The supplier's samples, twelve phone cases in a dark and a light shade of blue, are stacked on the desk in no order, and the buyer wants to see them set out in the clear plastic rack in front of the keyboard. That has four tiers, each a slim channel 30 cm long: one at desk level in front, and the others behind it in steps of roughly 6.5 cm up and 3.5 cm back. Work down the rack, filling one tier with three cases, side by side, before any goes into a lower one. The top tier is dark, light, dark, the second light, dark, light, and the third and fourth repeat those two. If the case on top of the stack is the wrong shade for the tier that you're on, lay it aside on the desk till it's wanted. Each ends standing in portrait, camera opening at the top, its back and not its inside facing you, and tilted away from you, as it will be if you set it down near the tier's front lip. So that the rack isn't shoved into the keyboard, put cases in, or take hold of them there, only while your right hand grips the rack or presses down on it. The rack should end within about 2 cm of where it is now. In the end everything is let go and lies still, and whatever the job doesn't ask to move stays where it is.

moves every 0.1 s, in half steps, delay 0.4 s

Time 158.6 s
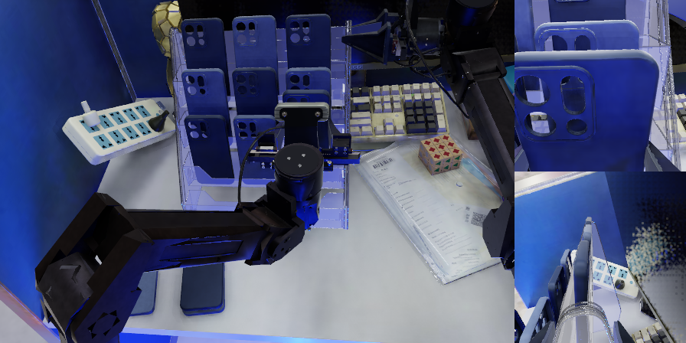C548 R518614426401495515513530594041 L498632401513508599599500487071

L502548502490502503490
L500538500492500503490
L500534500492500503490
L500534500492500503490
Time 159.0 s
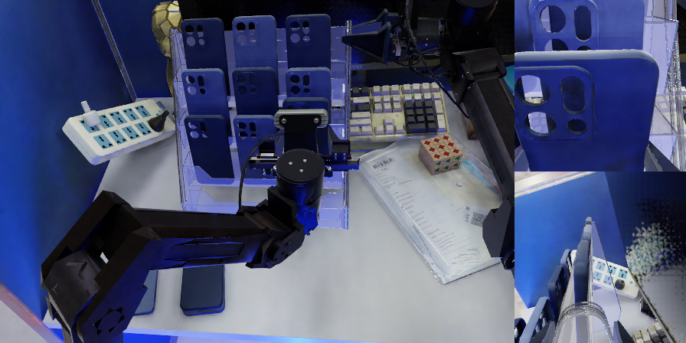C548 R518614426401495515513530594041 L498637401513511598599499487071

L498532500492500503490
L498532498492502505490
L498528498494502505490
L500528500494502505490
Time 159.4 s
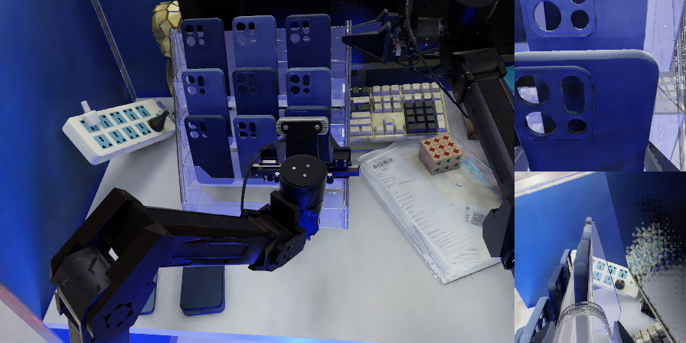C548 R518614426401495515513530594041 L498642401514514598599498487071

L500526500494500503490
L500520500
L500516500
L500516500496500502514
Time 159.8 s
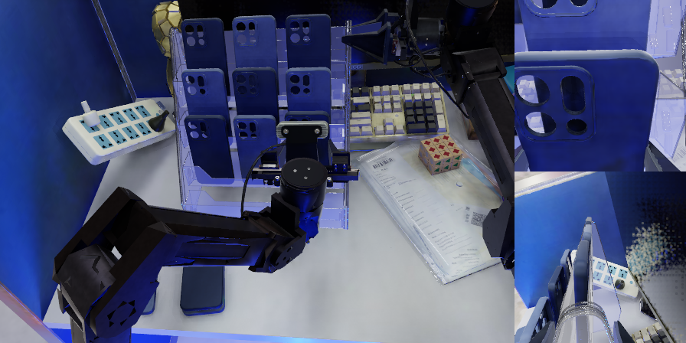C548 R518614426401495515513530594041 L498645401514516598599499486071

L500514500498500502509
L500514498498500504506
L498512498
L498508500
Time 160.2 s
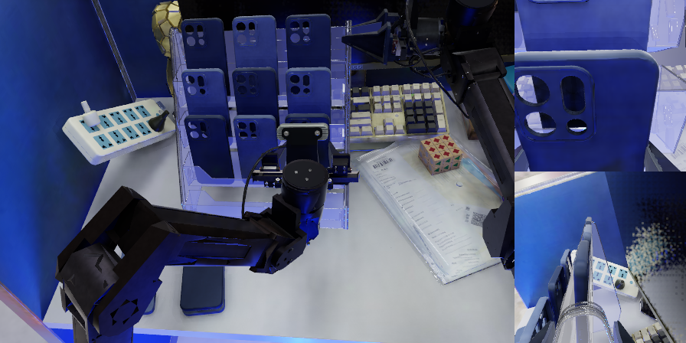C548 R518614426401495515513530594041 L498646401513517598599498487072

L498506500
L500506498
L500504498
hold
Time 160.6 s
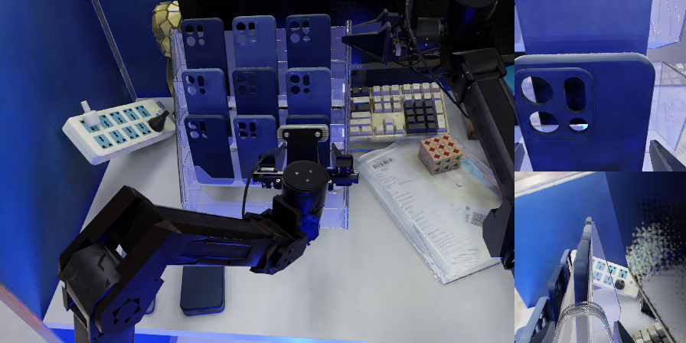C548 R518614426401495515513530594041 L498647401513518598599498487080

hold
hold
L484492477492500499500
L469482453484500500500
